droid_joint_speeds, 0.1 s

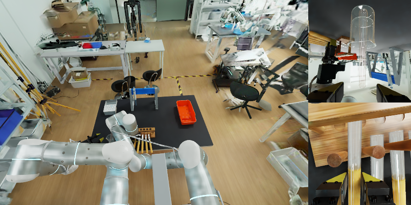R joints 56 80 -28 65 -48 188 -49, 567 162 25, 6 -2 -100, -22 -97 1, 23. L joints 109 93 68 108 -36 19 -108, 553 446 160, 57 -81 -14, 82 57 0, 44. Camera -112 23 1243, 69 -5 -72, -8 -100 -1

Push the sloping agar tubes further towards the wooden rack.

[-0.01, -0.03, 0.00, 0.00, 0.01, -0.01, -0.02, 0.61, 0.00, 0.00, 0.00, 0.00, 0.00, 0.00, 0.00, 0.47]
